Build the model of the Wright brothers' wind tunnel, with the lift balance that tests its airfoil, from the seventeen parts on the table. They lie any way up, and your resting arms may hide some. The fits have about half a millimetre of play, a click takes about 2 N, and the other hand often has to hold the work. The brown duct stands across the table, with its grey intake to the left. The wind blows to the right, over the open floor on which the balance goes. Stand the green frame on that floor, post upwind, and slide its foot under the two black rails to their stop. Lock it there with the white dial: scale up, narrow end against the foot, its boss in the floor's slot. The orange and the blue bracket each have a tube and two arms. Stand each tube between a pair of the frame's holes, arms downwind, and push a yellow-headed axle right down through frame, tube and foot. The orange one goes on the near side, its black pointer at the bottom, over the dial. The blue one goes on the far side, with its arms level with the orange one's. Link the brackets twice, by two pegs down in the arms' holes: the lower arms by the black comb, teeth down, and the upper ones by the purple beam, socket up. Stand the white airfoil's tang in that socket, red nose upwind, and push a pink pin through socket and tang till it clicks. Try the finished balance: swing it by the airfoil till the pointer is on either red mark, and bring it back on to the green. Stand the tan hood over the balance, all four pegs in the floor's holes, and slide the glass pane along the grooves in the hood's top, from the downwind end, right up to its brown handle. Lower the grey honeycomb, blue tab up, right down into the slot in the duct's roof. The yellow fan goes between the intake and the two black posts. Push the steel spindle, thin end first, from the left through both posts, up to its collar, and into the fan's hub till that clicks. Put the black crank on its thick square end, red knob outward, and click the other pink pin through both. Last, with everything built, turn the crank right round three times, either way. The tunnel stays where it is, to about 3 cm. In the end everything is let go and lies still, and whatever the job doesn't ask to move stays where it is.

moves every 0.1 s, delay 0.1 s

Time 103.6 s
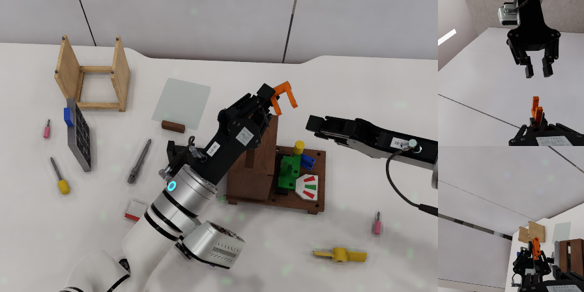C563 R529622323421538549550586514024e627584240 L518625337562462569545589509011e446615253

R496500505498502503500 L501502499
R495502505499502502500
R495502505499502502500
R496501505499502502500
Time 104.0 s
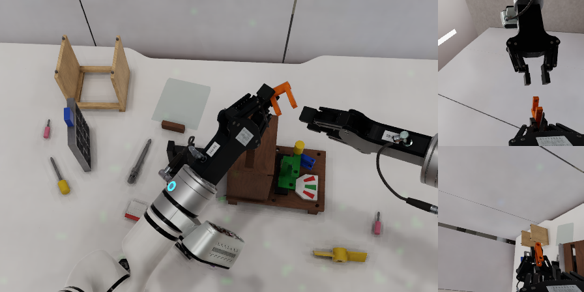C563 R527622325421536550547588511024e626585242 L518625337562462569544589509011e446615253

R496501506499502502500
R495502505499501502500
R497502504
R499501501
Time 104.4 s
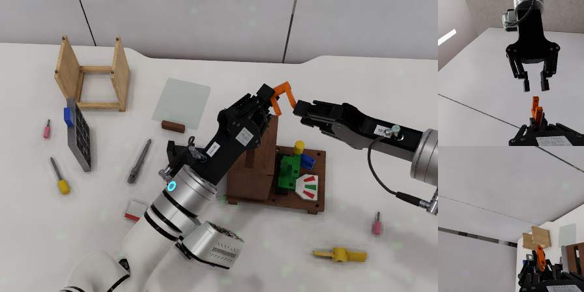C563 R525623327421534551545589509024e625587243 L518625337562462569544589509011e446615253

hold
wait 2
R495502503
R491503505
R490504506
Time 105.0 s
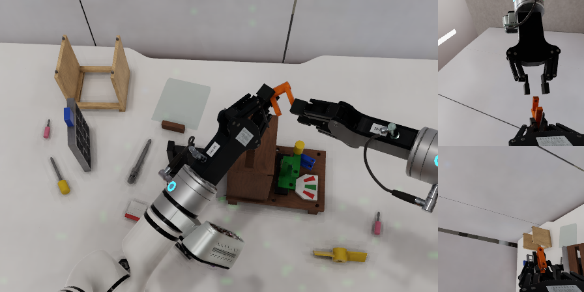C563 R524623328421534551545589509024e624587245 L518625337562462569544589509011e446615253

R492503506
R494503504
R494503503
R494504503
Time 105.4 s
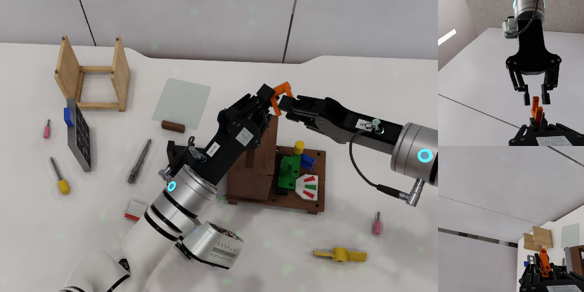C563 R521624330421534551545589509024e623587248 L518625337562462569544589509011e446615253

R494503504
R496503503
R497502502
R498502500
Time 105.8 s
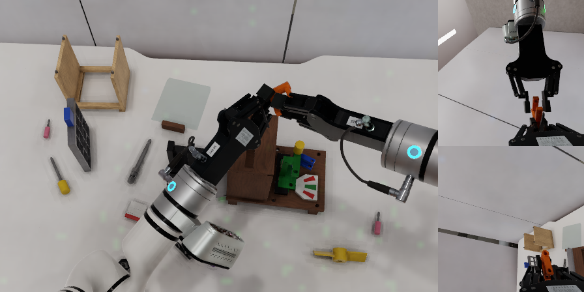C563 R519625331421534551545589509024e622588250 L518625337562462569544589509011e446615253

R499501500500501500493
R500501500500501500493
R500500500501500500478
R501500499501499500481
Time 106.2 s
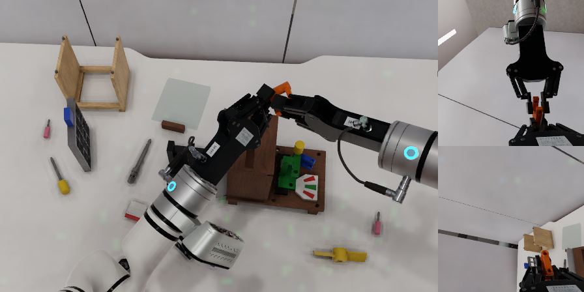C563 R519625331422534552545589509009e621588251 L518625337562462569545589509011e446615253

R501501499500500500492
R501501500499500500492
R500500500500500499492
hold
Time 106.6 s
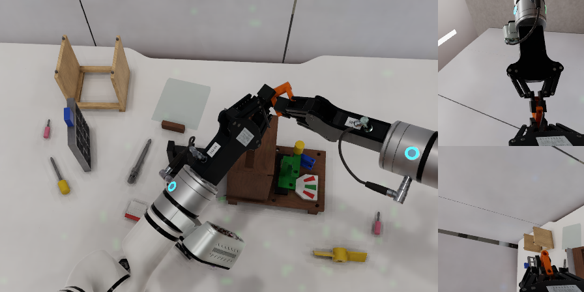C563 R519625331422534552544589508009e621588250 L518625336562462569544589509011e446615253

hold
hold
hold
L500500500500500500514
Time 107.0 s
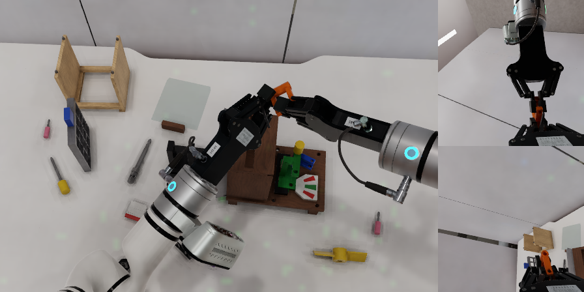C563 R519625331422534552545589509009e622587251 L518625336562462569544589509011e446615253

L500500500500500500510
L500500500500500500507
hold
hold
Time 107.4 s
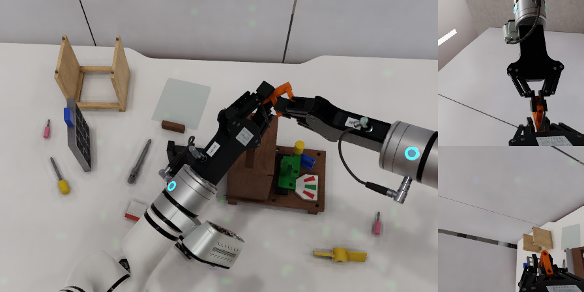C563 R519625331422534552545589509009e622587251 L518625337562462569544589509020e445615252

hold
L492505491
L484510483
L480511484493499499500
L480509488487497498500
R506510499504497495492 L476510492484495497510
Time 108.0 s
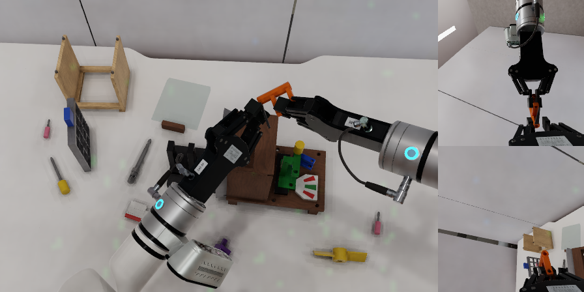C563 R519625331422534552545589509009e622588250 L513628330560467572546589502020e438615245

R511520497508494489492 L476512494482495497510
R515527497508494487492 L477512493481495497506
R516526497509494486492 L477513494482494497500
R517526497509493487492 L477515494482493497500
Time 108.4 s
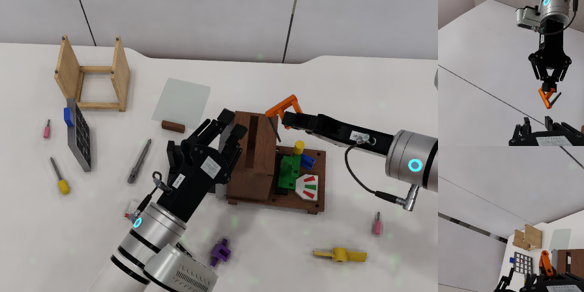C563 R524635330424541550559576526009e621591248 L504632328553484583552584483029e427613232

R517527497508492487492 L477514494482493496500
R516527497507493487492 L477515493482492496500e491493471
R516526497508492487492 L477515494483492496500
R516527497509492487492 L478516494483491494500
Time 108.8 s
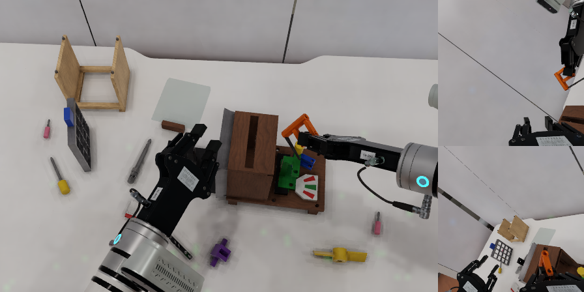C563 R531645328427550546568558545009e620593246 L495638325543502590560574469029e425611219

R516528496508492487492 L477516494484490495500
R514527496507491487492 L479517493484490494500
R514526498507490487492 L477517493484489493500
R513526498508490488492 L477517493485487493500
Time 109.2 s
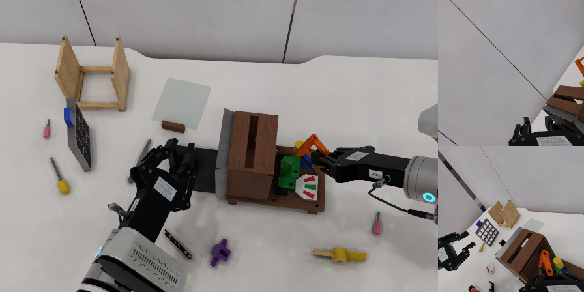C563 R537657327431558543569537561009e619595246 L485645323531521593569563463029e435610204

R513526498508490488492 L477517493486486492500
R511528496507490488492 L477518494488485490500e578496472
R510529496507489488492 L475518496489483491500e535496491
R507530496506488488492 L472519497492486493500
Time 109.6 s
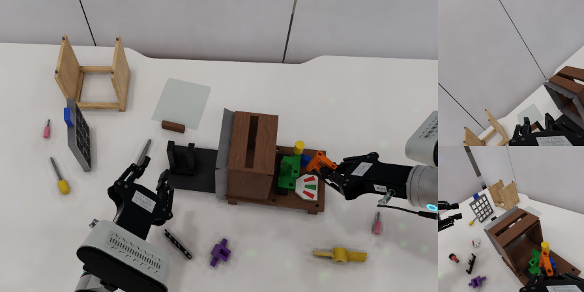C563 R542668326435565540563516576009e617597247 L475653320515534593584545470029e457609192

R503517498503494494492 L485510499494492501500
R501516499504494494492 L485510499494492499500
R501513499503495495492 L491506501495492502500
R494513500502495495492 L486511501496488502500
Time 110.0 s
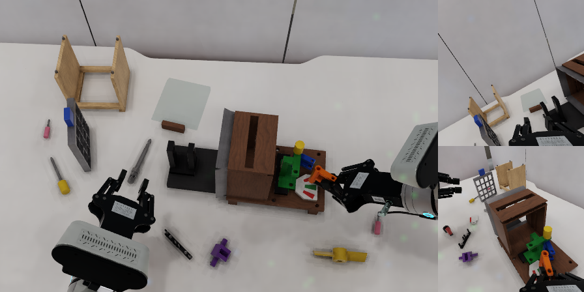C563 R544676325438569538556505583009e614599249 L468659318508540591590537476029e458609192

R487514502503493494492 L479516501496484500500
R490510501502496497492 L470522501497479499500
R496502501 L461523503499474497500e487511517
L455519507504471495500e485513522
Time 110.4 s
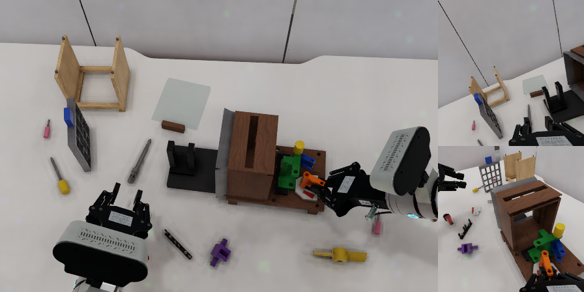C563 R540679326439570536551500586009e612600252 L464668316497550587594530486029e457610194

L452513510508471495500e485515526
L456510513512472494500e485516530
L463509513513476494500e487516534
L473510513513481494500e489515537
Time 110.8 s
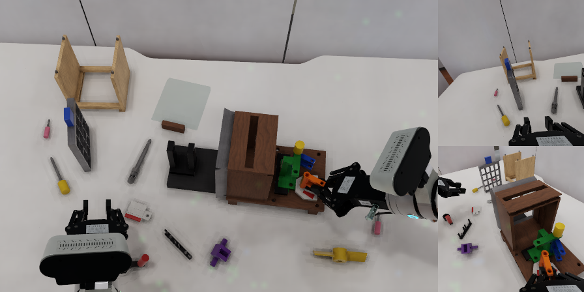C563 R540679325439570536551500586009e612600251 L448678316470545584595519524029e453614202

L483511511510487496500
L494506508505494498500
L496505508505495497500
L492509506506492494500e495506527
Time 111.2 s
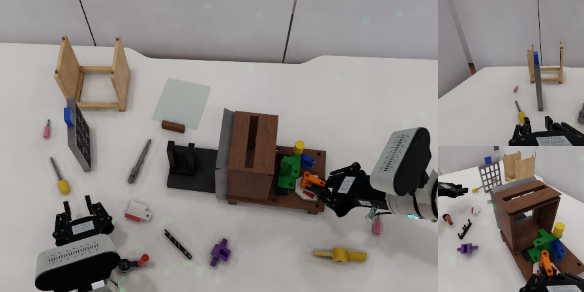C563 R540679326439570537552500586009e612600251 L441682318460539583591510540029e450618213

L494508506505493496500
L496503507504496498500
L499503507503498498500
L500503507502499498500
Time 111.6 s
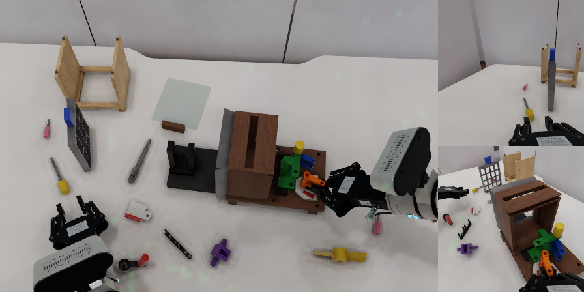C563 R540679326439570537552500586009e611600251 L438685319455536582588503547029e449620222

L500503507502499499500
L499503506502498499500e497501519
L500502507502499499500e497500518
L497501508502499499500
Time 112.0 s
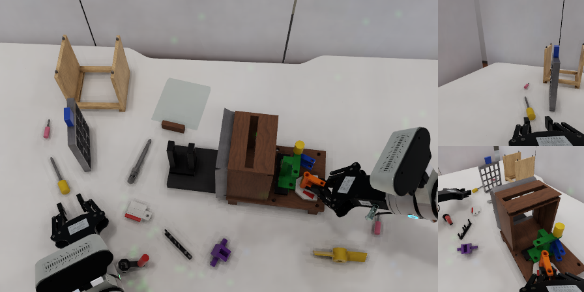C563 R540679326439570537552500586009e611600251 L437687321453535581587501550029e449620227

L498501505
L501500503
L502500502
L502500501
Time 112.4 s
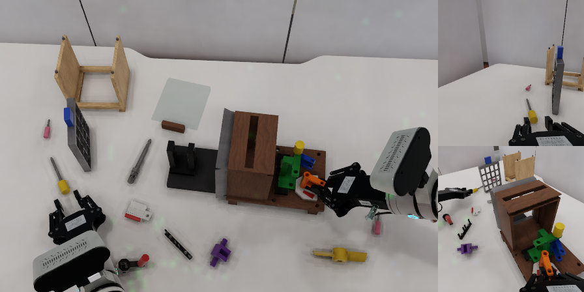C563 R540679326439570537552500586009e611600251 L436688322453534581587500550029e449620229

L502500501
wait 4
R500501500
R499501501500499499492
R497501500
R495501500
R494501499
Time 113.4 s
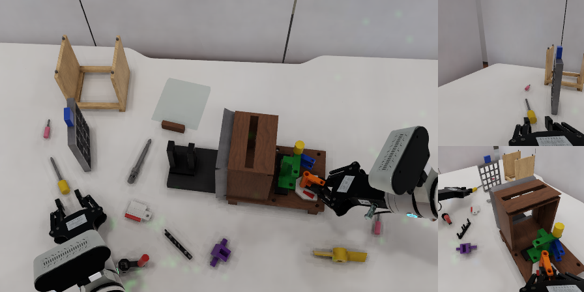C563 R540680326440571536551500586009e611600252 L436688322453534581587500550029e449620229

R494500500
R494499500
R493499500
R493499500
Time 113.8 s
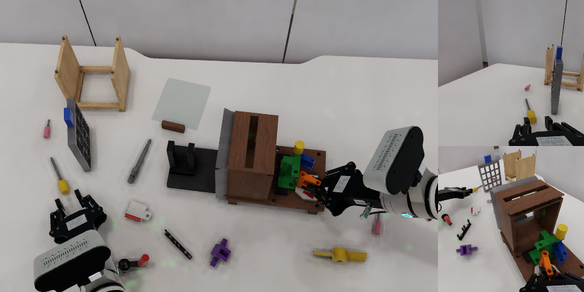C563 R538680326440571536552500586009e611600253 L436688322453534581587500550029e449620229

R493500500
R493500500
R494500500
R496499500
